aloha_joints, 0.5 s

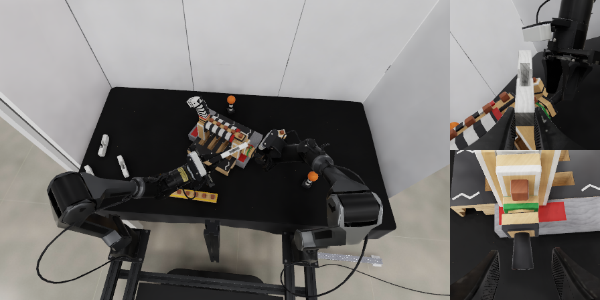R joints 5 84 -43 53 39 -90, 297 -163 97, 33 55 -77, 85 -53 -2, 46. L joints -52 84 -26 6 -49 25, 237 -9 185, 56 -82 -9, -76 -47 -45, 15. Camera -158 -24 922, 50 0 -87, 3 -100 2
[-0.903, 1.460, -0.451, 0.111, -0.851, 0.442, 0.15, 0.087, 1.467, -0.746, 0.926, 0.685, -1.572, 0.45]

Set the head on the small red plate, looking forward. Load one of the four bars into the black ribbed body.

[-0.903, 1.460, -0.451, 0.111, -0.851, 0.442, 0.00, 0.121, 1.504, -0.743, 0.971, 0.647, -1.628, 0.46]
